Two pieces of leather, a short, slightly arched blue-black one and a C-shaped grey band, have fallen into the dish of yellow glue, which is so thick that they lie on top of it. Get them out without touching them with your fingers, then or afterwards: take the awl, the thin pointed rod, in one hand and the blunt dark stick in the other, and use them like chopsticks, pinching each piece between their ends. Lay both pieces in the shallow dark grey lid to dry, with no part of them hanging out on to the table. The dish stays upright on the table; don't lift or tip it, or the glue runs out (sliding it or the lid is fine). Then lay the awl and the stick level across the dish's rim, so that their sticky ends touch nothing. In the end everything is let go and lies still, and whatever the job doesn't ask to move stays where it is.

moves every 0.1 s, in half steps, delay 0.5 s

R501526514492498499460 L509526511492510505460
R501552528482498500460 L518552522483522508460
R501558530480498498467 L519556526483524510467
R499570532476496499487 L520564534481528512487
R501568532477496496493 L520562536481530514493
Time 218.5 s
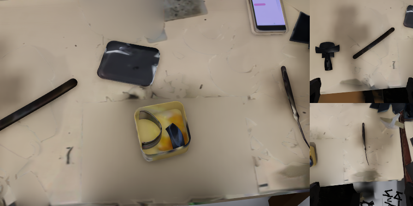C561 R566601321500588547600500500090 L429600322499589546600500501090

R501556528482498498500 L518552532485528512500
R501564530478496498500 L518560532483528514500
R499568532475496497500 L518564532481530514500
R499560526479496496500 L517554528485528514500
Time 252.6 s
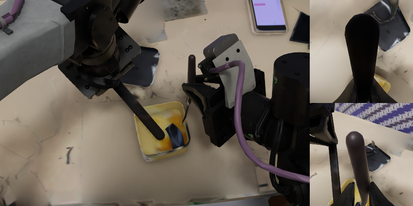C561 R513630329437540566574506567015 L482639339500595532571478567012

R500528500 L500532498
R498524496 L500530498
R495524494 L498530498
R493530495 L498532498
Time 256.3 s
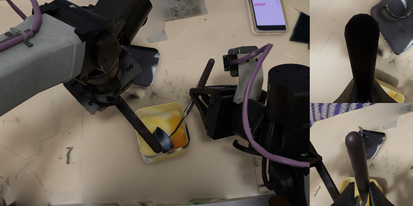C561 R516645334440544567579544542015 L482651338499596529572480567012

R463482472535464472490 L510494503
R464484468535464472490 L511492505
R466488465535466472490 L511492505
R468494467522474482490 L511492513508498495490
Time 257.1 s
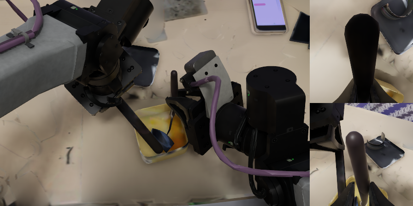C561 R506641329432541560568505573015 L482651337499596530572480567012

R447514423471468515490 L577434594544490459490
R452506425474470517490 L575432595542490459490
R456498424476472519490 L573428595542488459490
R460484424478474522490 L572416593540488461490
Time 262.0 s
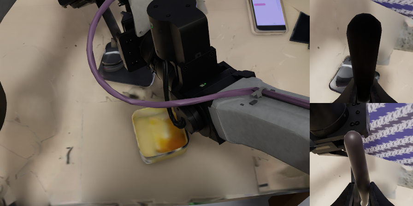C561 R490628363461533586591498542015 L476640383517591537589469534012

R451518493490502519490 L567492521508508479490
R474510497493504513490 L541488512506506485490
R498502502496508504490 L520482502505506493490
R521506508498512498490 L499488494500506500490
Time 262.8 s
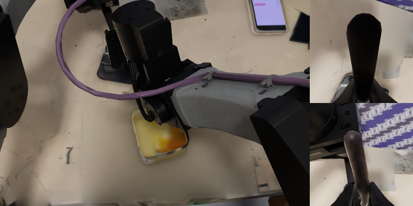C561 R490639368478540589597501524015 L477653388518593532591472530012

R537422492513510507490 L490400483514504499490
R535390488519508512490 L490366481522504496490
R539410472506518519490 L486386483513494495490
R541450453488524523490 L485426492501484492490
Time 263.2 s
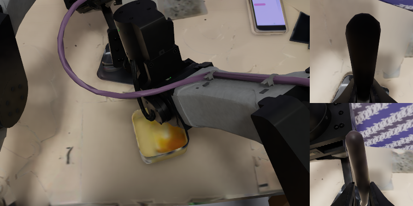C561 R493640370480540589598501521015 L477653387518593531591473530012

R546496443473532527490 L486478485487478491490
R550524438465536526490 L489510473479474490490
R545534435461536526490 L492536459473472491490
R543534435461536528490 L495542450471470489490
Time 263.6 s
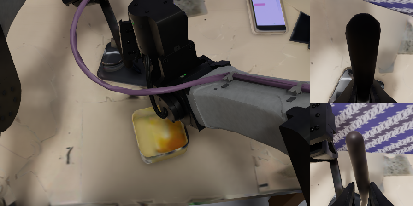C561 R496631368480536591598504519015 L476644386519591536591470529012

R544530437461538528490 L498540442471470489490
R544528437463538528490 L500522444475468489490
R542530437461538526490 L502504443481468488490
R540524437463538528490 L508486447484468486490
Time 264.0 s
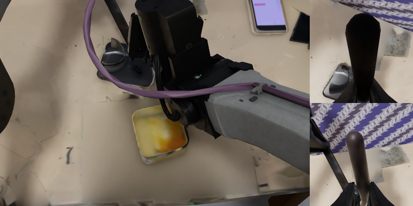C561 R501628361485542589598520507015 L476636386519590539586465537012

R532522438463538528490 L512480446486470485490
R526518441465536530490 L515482450488470485490
R518516444465534530490 L514490446486470485490
R514512446465534532490 L516494442484468486490
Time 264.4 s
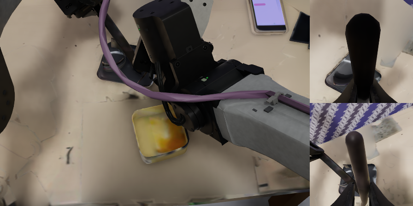C561 R506634352490559580592536485015 L475648377517595525576472558012

R509508451465534532490 L520492444484468486490
R507508453467534532490 L522488443484468486490
R503508455467534532490 L524488441484468486490
R501512456465534532490 L526488439484468486490
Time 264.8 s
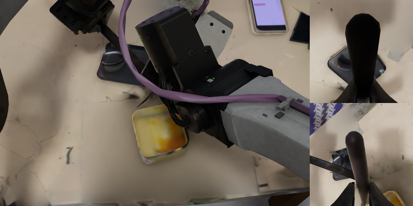C561 R509640344494571570584542465015 L476650370518596520566473570012

R497514458465534532490 L525490435484468486490
R494516462465534530490 L527490435482468486490
R490520465463534530490 L529490435482468486490
R488526465463534528490 L531490434482468486490
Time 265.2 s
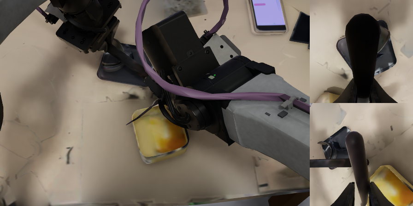C561 R509646336490582556568547443015 L480653361520597513551478583012

R488530465461534528490 L531492432482466486490
R488530463461532528490 L531492432480466486490
R490534465461532526490 L529494436480466486490
R494538464462528524490 L526496443482470486490
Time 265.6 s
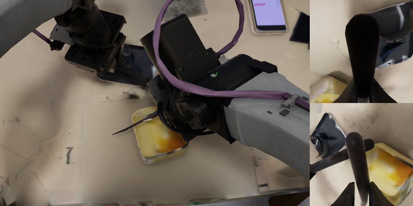C561 R507649330483588544550546427015 L484656351523597508536484592012

R498538466468524518490 L521496451485474488490
R501538474471520513490 L514498464487478489490
R502532484477516511490 L511500475491482491490
R505532487481514510490 L506502479491486493490
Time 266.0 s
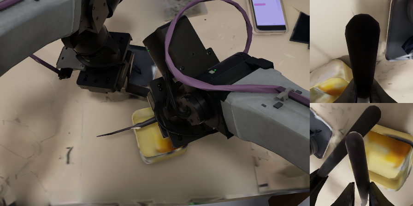C561 R503653326473591532531540413015 L488658342527596503521491597012

R509526487484510504490 L504496481493492493490
R507522489486508501490 L504492483495494494490
R507520493488508501490 L502496484493496495490
R510524495488508501490 L500498482493496495490
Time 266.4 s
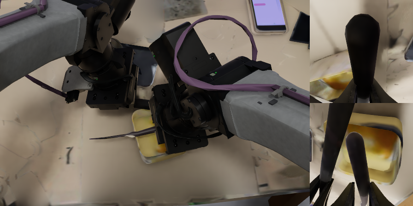C561 R502658323467591523518530406015 L491661336530595501508496600012

R511526493488508501490 L500500482493496495490
R511526491488506501490 L500502480491496495490
R511520489490504499490 L496500482494496497490
R511514491492504497490 L494498483492498499490
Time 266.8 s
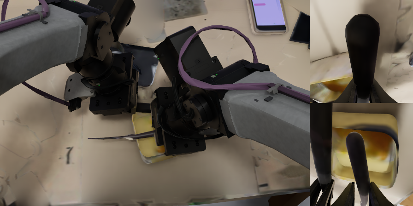C561 R502661323464591520513526404015 L491663336531595501504497600012

R511510491493502495490 L494500481492500499490
R513510491493502495490 L494498481492500499490
R513510489493502493490 L494500481492500499490
R513512489493502493490 L494498481492500499490
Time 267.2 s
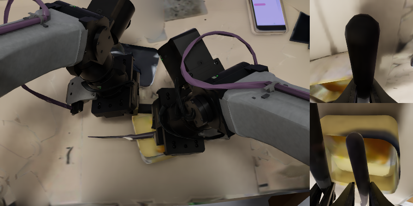C561 R502663323461590518509524403015 L492664336534594502501498600012

R513512489493502493490 L496498482492502501490
R513510491493502495490 L496498482492502501490
R512506495495500494490 L494498485494502501490
R508502497 L495498492
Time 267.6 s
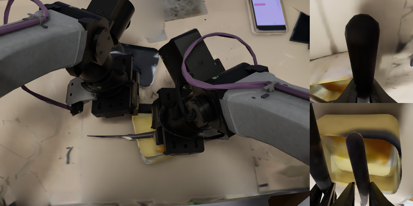C561 R501663323460590518509524403015 L492664336534594502501497600012

L498498496
hold
R498496504
R497496506
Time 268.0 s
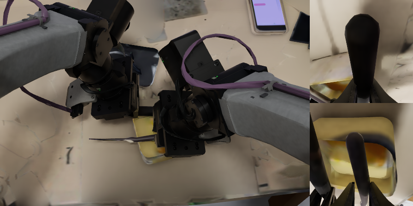C561 R502664322462591516508521403015 L492664334535594499501500600012

R497496506
R497496506
R497496506
R497496506
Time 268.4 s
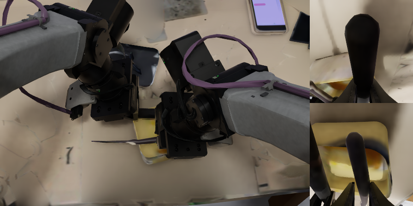C561 R503665321462592515508519402015 L492664333535594498501501600012

R496496504
R498496502
hold
hold
hold
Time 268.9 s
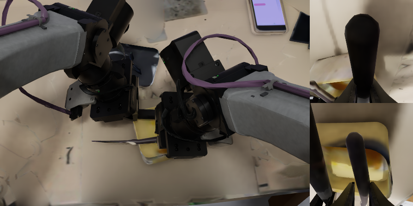C561 R503665322463592515509520402015 L492664333535594498502501600012

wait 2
R500498502500500502515 L500498504502500502522
R500498502500500502515 L500498502502500502522
R502476500500500502513 L498476502500498500517
R504454498 L496454502
R516434496 L486434503
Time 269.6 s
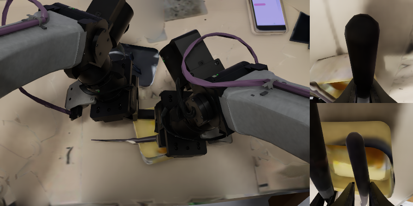C561 R503664322463591515509520402015 L492664333535594498502501600012

R526420495 L478422502
R553420490 L448424500
R573426486 L425430494
R586432481 L412434489494502503500
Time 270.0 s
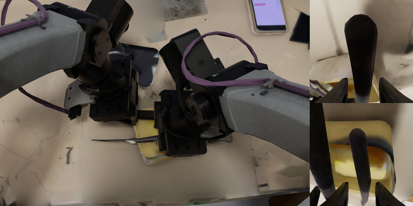C561 R503664322463591515509520402028 L492663333534594498502501600032

R586434477494494499500 L412436487494504501500
R552454474494492501500 L446456486494506499500
R521474472494490501500 L476476484494508499500
R499492472494490503500 L499494486494508497500
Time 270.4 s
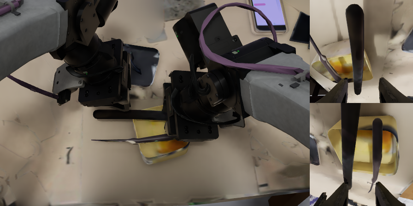C561 R510650325463591519506523403028 L486649335534594502500498600032

R494496479496494504500 L507500489496506496500
R493494487498496504500 L508498495
R493494489 L508498497
R493494491 L508498499
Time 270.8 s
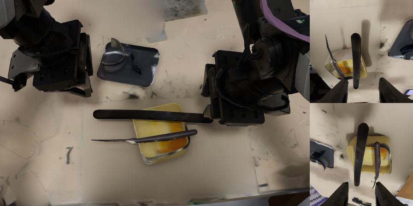C561 R521643326465591520505523403028 L474641335533594502498498600032

R495496492 L506500499
R495500494 L504500502
R498502496
R500504498
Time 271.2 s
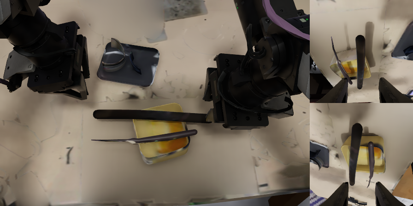C561 R522642324464592517507521403028 L473641334533594500501500600032

R502504498
R502504498
R502504498
R502504498
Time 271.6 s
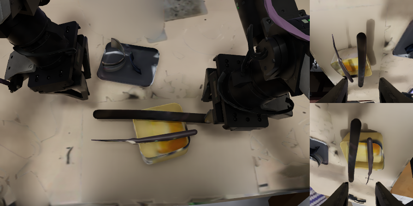C561 R521641323463591517508521403028 L474641333534594499501500600032

hold
hold
hold
hold
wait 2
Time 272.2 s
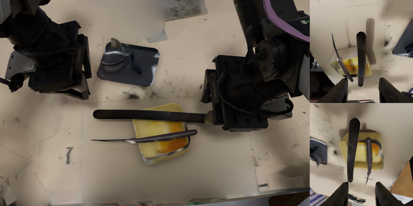C561 R521642323463591516508521403028 L474640334535594499501500600032

hold
hold
hold
hold
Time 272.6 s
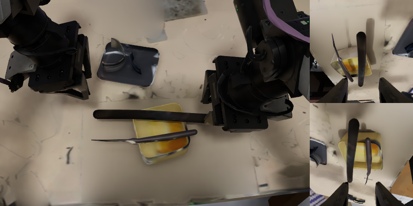C561 R521642323463591516508521403028 L474640334535594499501500600032

hold
hold
hold
hold
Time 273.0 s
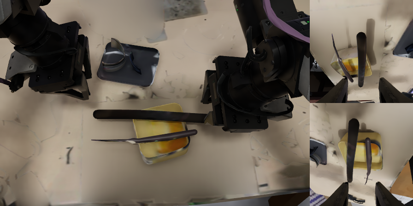C561 R521642323463591516508521403028 L474641334534594499501501600032

done
